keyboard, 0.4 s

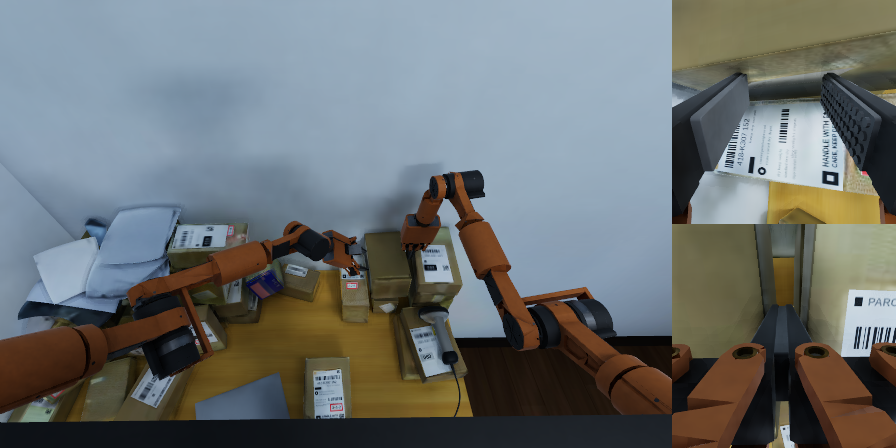R 221 770 565, 2 98 19, 100 -2 -1, 0. L 86 799 563, 54 78 32, 7 34 -94, 48. Base. Camera 985, 0 75 66, 100 0 0

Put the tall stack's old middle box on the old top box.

R> a1 r19 s2 L> a1 r18 s1
